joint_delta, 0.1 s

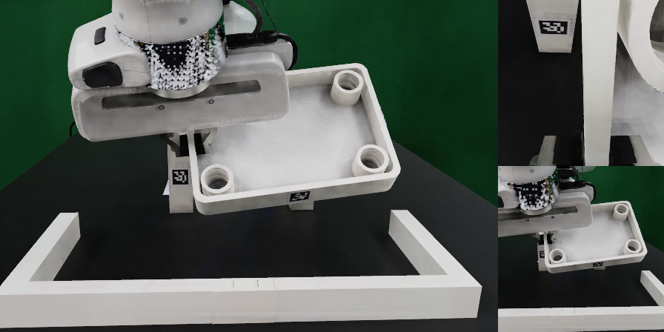R joints 8 37 -20 -104 12 105 25, 515 -86 113, -53 11 -84, 2 99 12, 6. Camera 1004 -89 232, -95 13 -28, 13 99 1

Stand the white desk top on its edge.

R500590488636451313532494
